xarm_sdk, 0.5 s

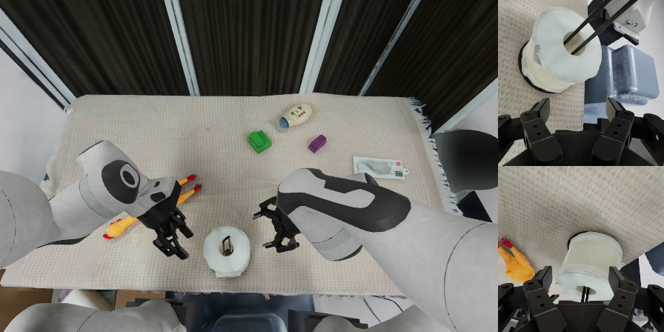R 263 -28 129, -11 61 -78, -88 -43 -21, 68. L 210 172 129, -42 -55 -72, -82 -11 56, 68. Camera 90 -2 858, 45 3 -89, 8 -100 1
right.set_servo_cartesian([263.2, -28.4, 129.1, -165.2, 35.9, -55.3])
right.set_gripper_position(678)
left.set_servo_cartesian([209.7, 171.7, 129.3, 141.9, -23.9, -65.0])
left.set_gripper_position(678)

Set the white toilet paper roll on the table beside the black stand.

right.set_servo_cartesian([247.8, -1.8, 60.3, -165.4, 35.2, -54.5])
right.set_gripper_position(680)
left.set_servo_cartesian([207.0, 142.3, 60.5, 141.2, -23.3, -65.1])
left.set_gripper_position(680)
